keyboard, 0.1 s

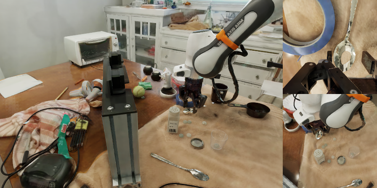R 220 464 654, 1 100 -1, 57 -1 -82, 55. Camera 491, -1 51 86, 100 1 0

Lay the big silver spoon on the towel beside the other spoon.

> f2 x1
